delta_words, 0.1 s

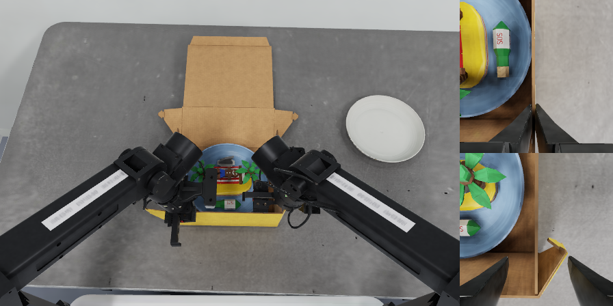R 111 752 257, -2 99 17, 100 2 -2, 55. L -78 750 237, 26 97 0, -2 1 -100, 3. Camera 848, 0 89 45, 100 0 0

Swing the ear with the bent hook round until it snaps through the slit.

R close 40 L right 0 tipaway 0 close 3
